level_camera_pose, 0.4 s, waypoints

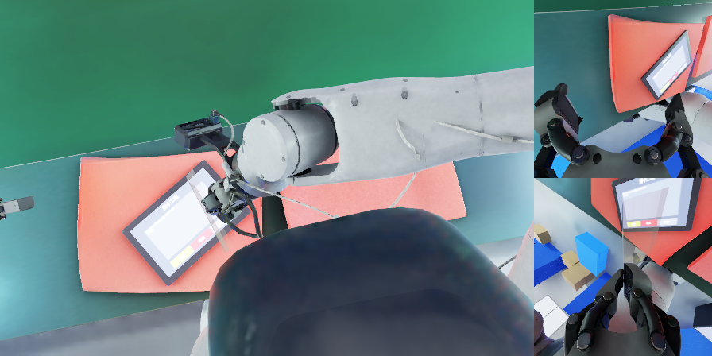R -88 677 52, -50 83 -27, 72 56 40, 0. L -484 778 71, 44 84 31, 88 -47 4, 120. Camera 958, 0 99 15, 100 0 0
R478669263450583473572556540000 L379694268544584531588453504120

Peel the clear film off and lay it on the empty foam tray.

R493669270446581478575558532000 L379694268544584531588453504121
